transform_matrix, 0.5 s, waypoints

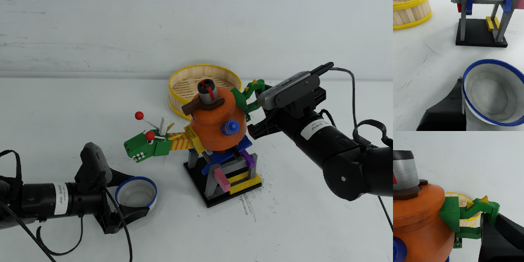R 455 -113 213, 92 38 -10, 39 -87 32, 13. L 343 136 42, 42 -75 -51, -87 -49 0, 81. Camera 14 19 515, 74 -1 -67, 0 -100 1
right matrix: -0.038 0.388 0.921 0.455 0.330 -0.865 0.378 -0.113 0.943 0.318 -0.095 0.213; gripper: 0.013
left matrix: 0.246 -0.871 0.424 0.343 -0.444 -0.490 -0.750 0.136 0.861 -0.004 -0.508 0.042; gripper: 0.081

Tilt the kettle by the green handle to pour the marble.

right matrix: -0.165 0.325 0.931 0.435 0.596 -0.719 0.357 -0.070 0.786 0.614 -0.075 0.245; gripper: 0.007
left matrix: 0.246 -0.871 0.425 0.343 -0.446 -0.491 -0.749 0.136 0.861 -0.006 -0.509 0.043; gripper: 0.070
